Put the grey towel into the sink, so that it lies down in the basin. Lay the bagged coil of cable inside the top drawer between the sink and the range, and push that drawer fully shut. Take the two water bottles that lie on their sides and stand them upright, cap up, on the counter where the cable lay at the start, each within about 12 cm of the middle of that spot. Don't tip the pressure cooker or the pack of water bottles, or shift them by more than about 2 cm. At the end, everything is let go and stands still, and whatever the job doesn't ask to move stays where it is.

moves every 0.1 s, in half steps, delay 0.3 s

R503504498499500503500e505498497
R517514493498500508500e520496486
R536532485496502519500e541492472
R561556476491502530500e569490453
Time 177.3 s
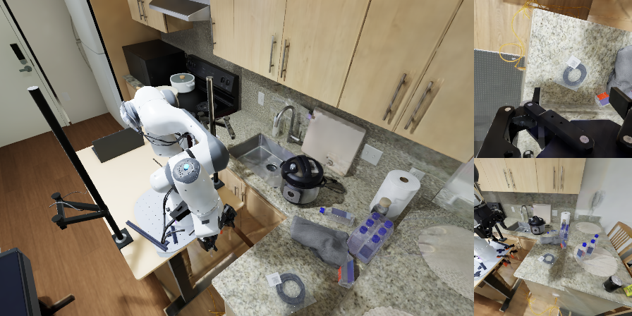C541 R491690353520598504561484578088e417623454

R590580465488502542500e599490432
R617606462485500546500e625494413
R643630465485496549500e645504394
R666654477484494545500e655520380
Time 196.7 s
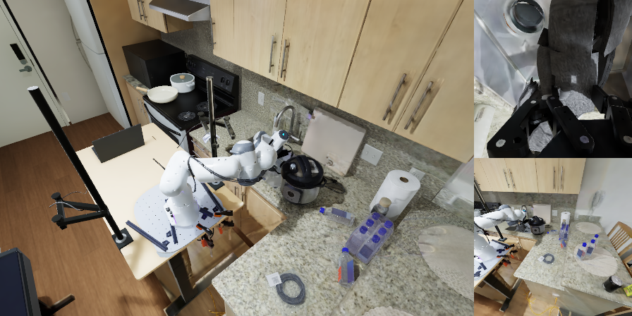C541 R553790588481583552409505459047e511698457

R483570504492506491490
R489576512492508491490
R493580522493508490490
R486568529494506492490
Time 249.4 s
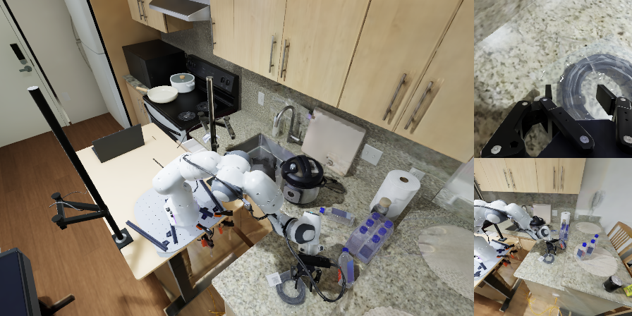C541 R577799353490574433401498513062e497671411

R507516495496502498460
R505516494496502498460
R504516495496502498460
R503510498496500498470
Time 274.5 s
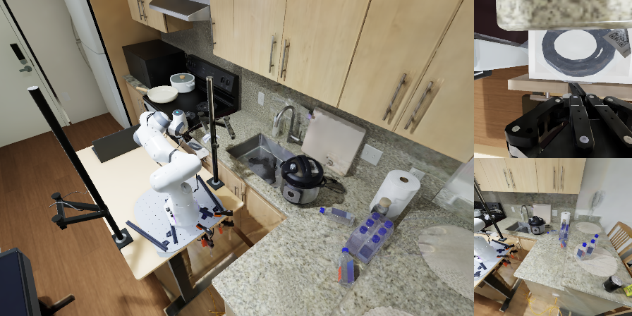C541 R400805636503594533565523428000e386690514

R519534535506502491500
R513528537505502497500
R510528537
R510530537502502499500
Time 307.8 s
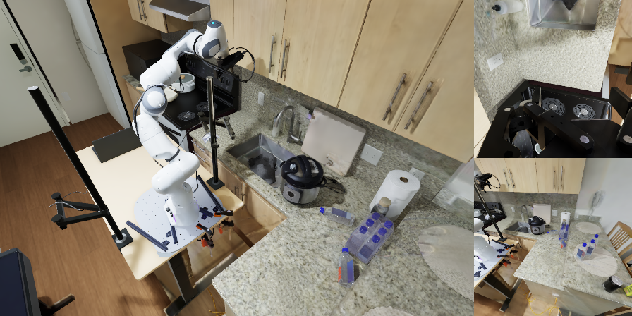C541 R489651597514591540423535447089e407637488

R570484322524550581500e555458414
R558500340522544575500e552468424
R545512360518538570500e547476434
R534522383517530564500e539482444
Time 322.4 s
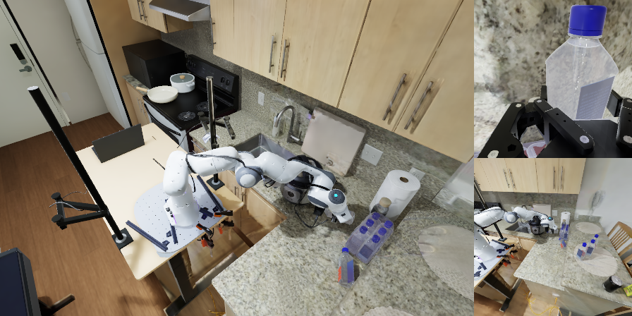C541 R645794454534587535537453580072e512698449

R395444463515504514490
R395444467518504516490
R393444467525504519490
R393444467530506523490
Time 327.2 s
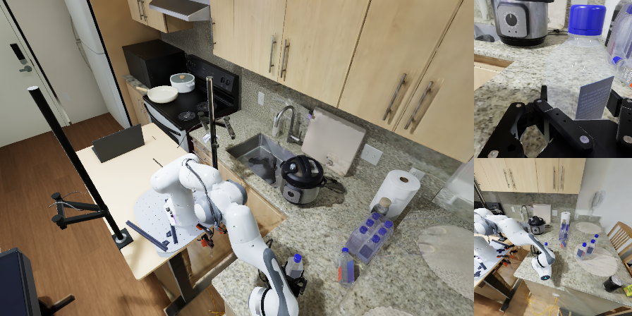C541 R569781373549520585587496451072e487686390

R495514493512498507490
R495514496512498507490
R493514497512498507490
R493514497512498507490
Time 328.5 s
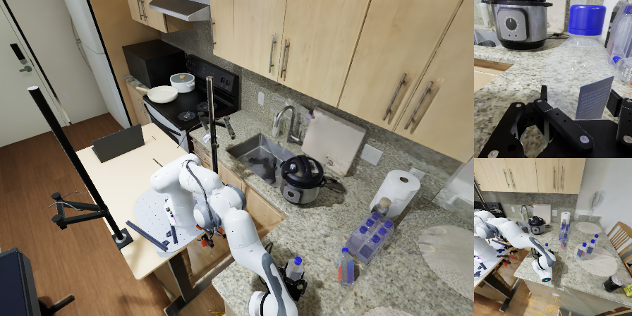C541 R569782372549516586587499451072e486691388

R493514505
R493512505
R493512505498498504517
R493512505498498504517
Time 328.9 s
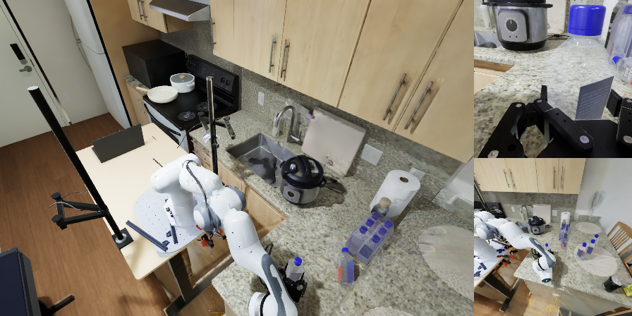C541 R569782372549515586587500451072e486692387

R493512505498498504517
R495510503497498502510
hold
R503492498
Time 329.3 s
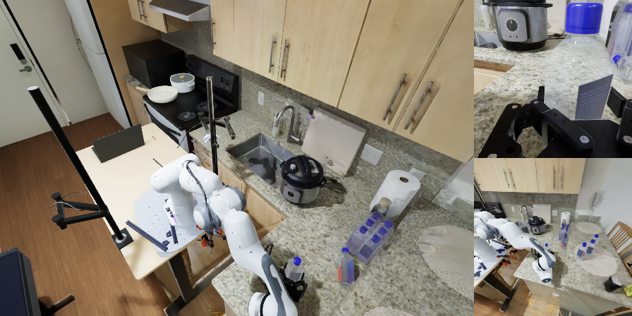C541 R569782372548515586587501451078e486692387

R503490498
R502492499
R500494500
R499496503
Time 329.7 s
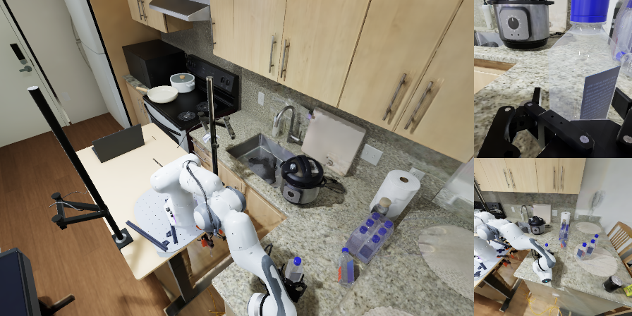C541 R568784373548516587587502451088e486693387

hold
hold
R488492486
R479488469
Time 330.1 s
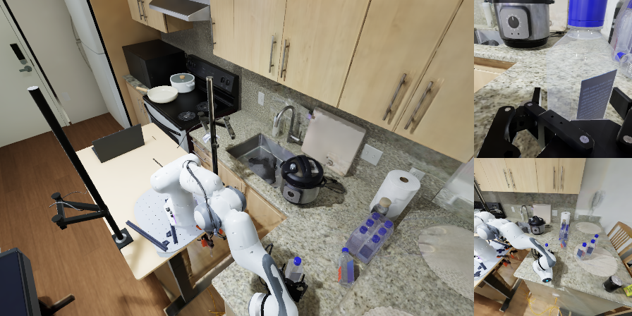C541 R568784373547517587588501452088e486693388

R468480454
R465472444
R464446440
R464426440505500497500
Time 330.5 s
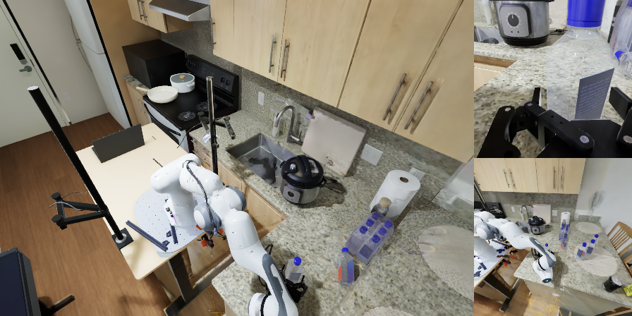C541 R568784371547519586588501452088e485692387

R472394449
R481372457504498499500
R497356468497500502500
R508350476489500505500
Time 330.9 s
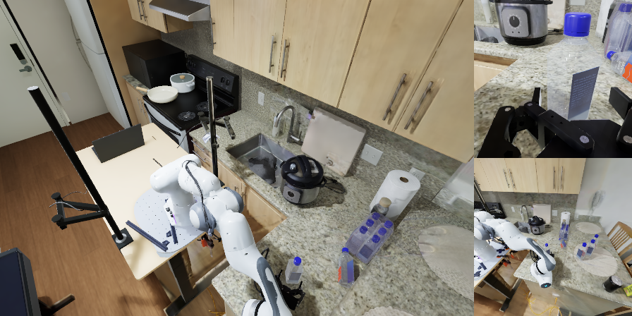C541 R563779363549520585587500451088e483691385

R526358485478504510500
R539370493470506513500
R553396503461510514500
R562416509457512515500
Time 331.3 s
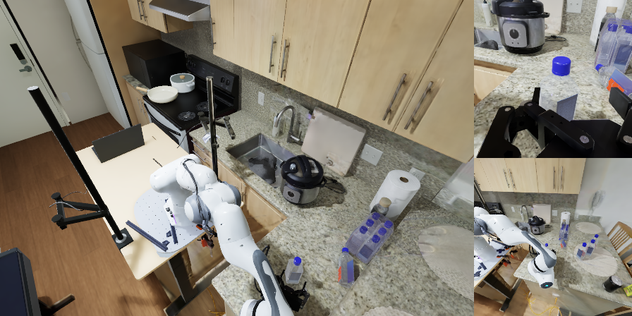C541 R563759355549524584587497450088e480680386

R563432510457512515500
R561438512457514515500
R559442508457514515500
R557442505457514515500
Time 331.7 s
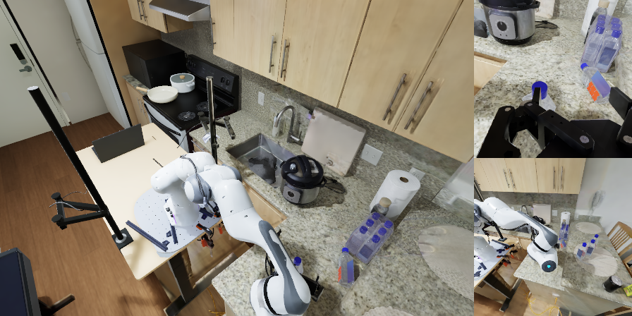C541 R571742352550544575585491449088e481664396

R558440504457514515500
R560440503457512515500
R563440503457512515500
R563442503457512515500
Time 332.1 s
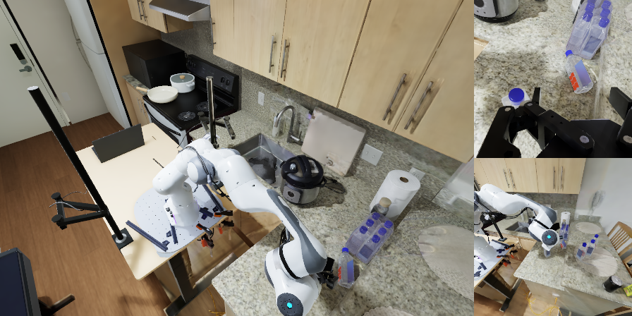C541 R582732352550564558583483447088e482653408

R566444501456512513500
R567442498456512513500
R550462500471508510500
R532480500485506506500
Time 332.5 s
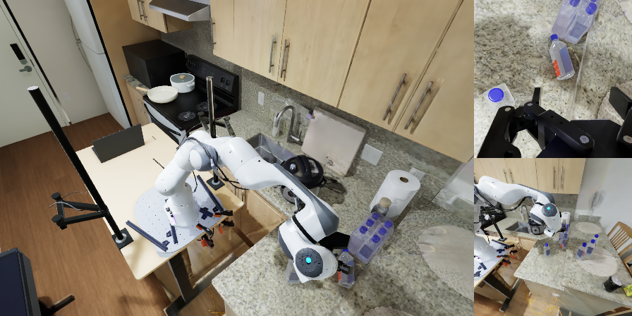C541 R591722351547580537582475448088e483647418

R517498496495504503500
R506508491
R505508494
R507510500
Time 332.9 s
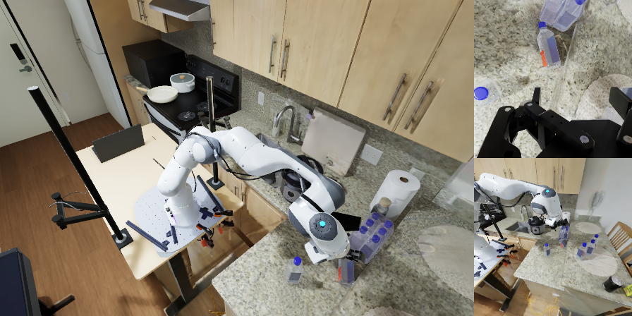C541 R598715352546586522581470450088e483645424

R509510503
R509508503
R509506503
R510502500
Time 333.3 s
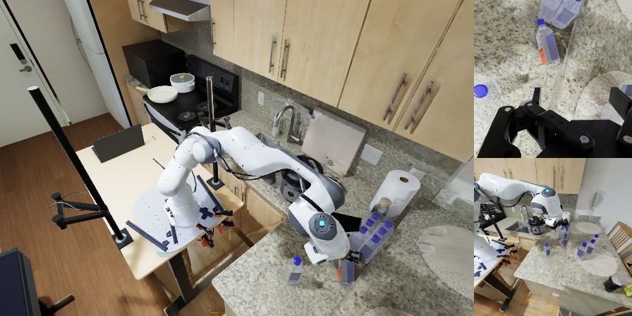C541 R597715351545587521581470449088e484645424

R507498500
R503496498
hold
hold
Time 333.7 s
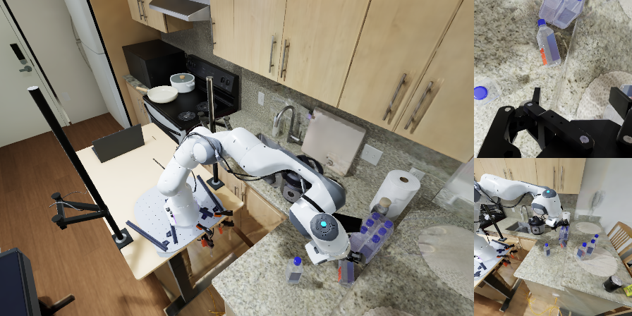C541 R598717352545587521581471449088e484646424

hold
hold
R498502504
R498500504
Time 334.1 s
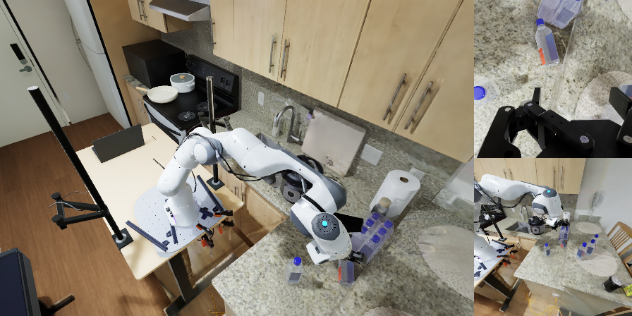C541 R599716351545587521581471449088e485647424

hold
hold
hold
hold
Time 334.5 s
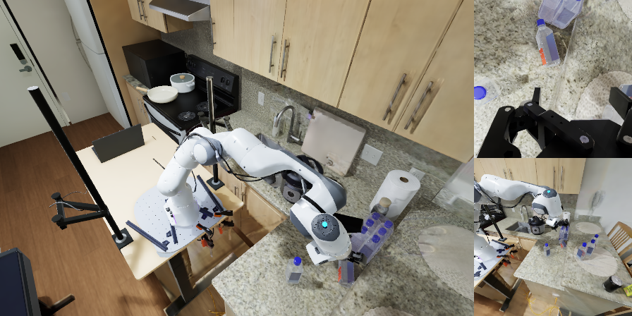C541 R599716351545587522581471449088e485647423

R500508500499500503500e503502501
R504534495493504507500e508508502
R509570492486510515500e519518504
R521610488476514521500e532528507
R534642489465518524500e541540511
R547664497457516522500e547548516
R557670512452512515500e550552519
R569664533451504507500e549554522
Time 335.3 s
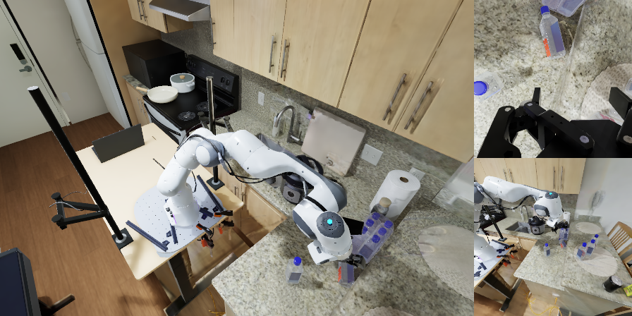C541 R599723351539591516582474448088e486648423

R579652560453498498500e547554526
R588636590457490490500e544552528
R589618616464484483500e537548530
R584602634472478480500e532542529
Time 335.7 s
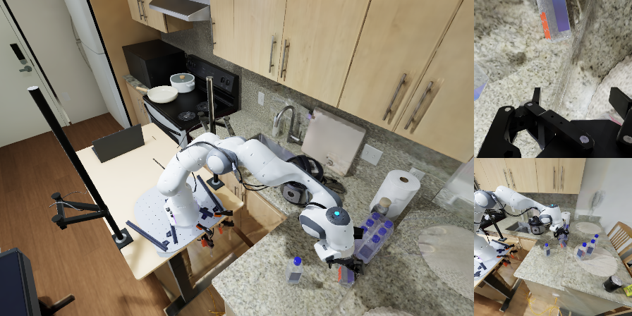C541 R607747351529596494582472449088e494656425

R570584634481478479500e525534526
R549562619489480481500e517524522
R529540585494486485500e510512515
R510518547496492491500e502500511
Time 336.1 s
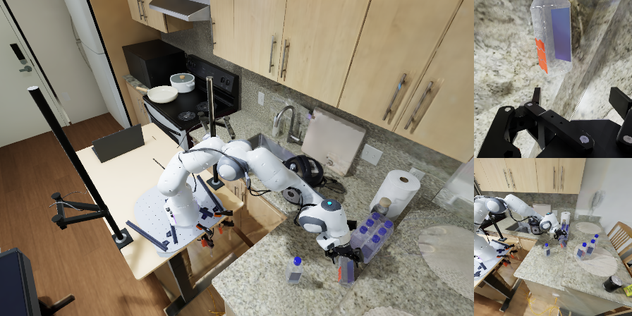C541 R623769370536590477583458464088e501666428

R496504519497496495500
R491498508
R490498507
R490498507
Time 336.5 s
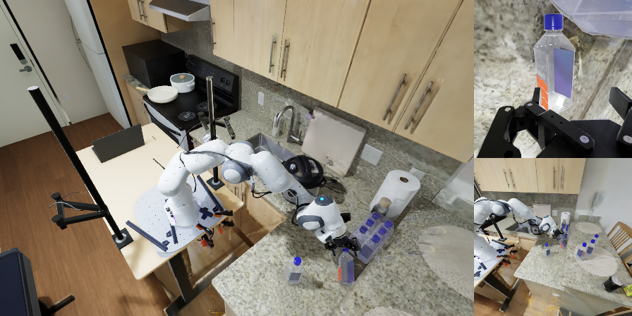C541 R629776382543587477582451471088e503670430

R490498507
R487500506
R487500506
R489496505
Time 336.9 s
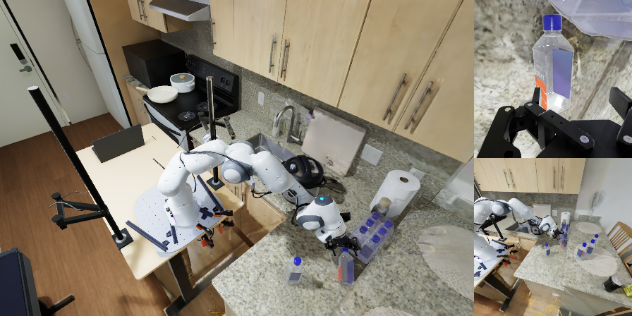C541 R629775382544587477582451472088e503670430

R492494506
R495492503
R498494501
hold
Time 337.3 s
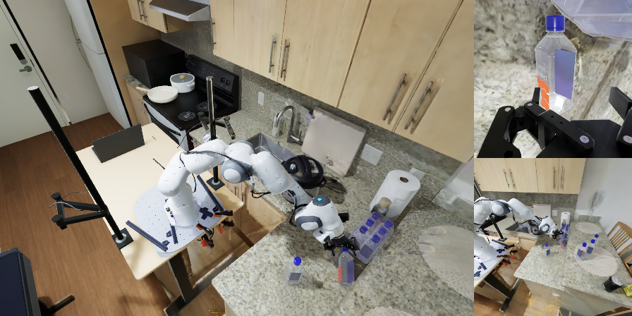C541 R628776383545586477582450472088e503669430

hold
R501504497
R501504497
hold
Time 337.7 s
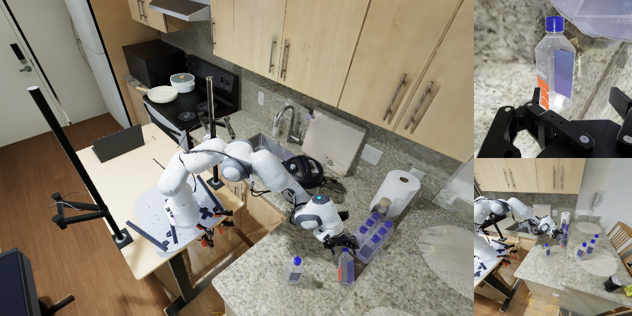C541 R628775383545586477582450472088e503668431

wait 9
R511522495
R522542490
R530560484
R539572479500498500500
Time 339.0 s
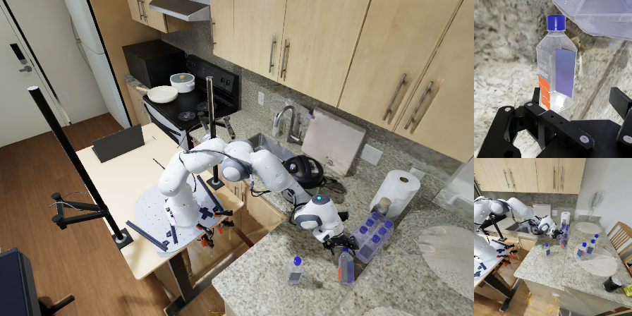C541 R627775383544587477582450472088e503669431

R545576474
R550576473
R544554480
R540544485
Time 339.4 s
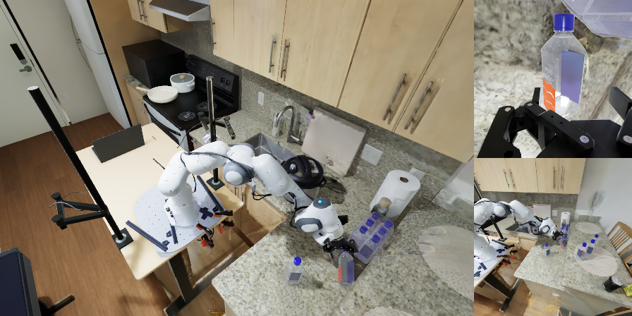C541 R629783382543587476583452472088e505674430

R537536487
R532530490
R529530490
R528532491
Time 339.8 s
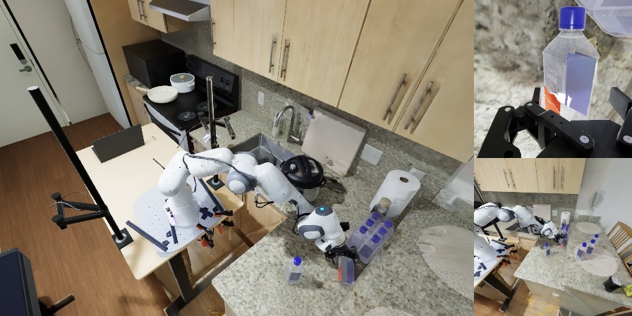C541 R632791379543587476583452473088e508684428

R525530490
R522524493
R520522494
R518520495
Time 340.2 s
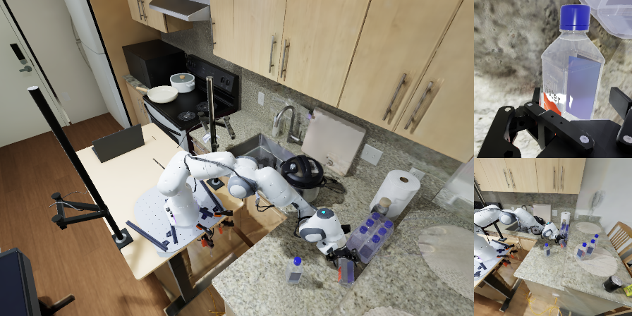C541 R634796378543587476583452473088e509690427

R517516496
R515514497
R512512497
R512512497
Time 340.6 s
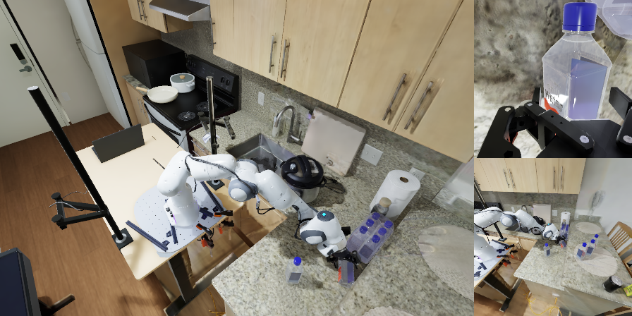C541 R635798378543587476583452473088e509694427

R511512498
R511512498
R509510499
R509510499
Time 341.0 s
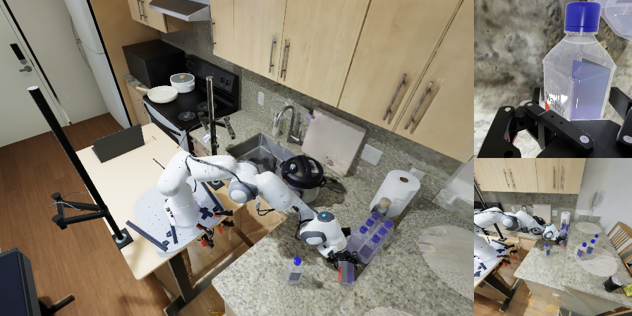C541 R636800378543587476583451473088e509696426

R507510500
R507510500
R506510498
R506510498
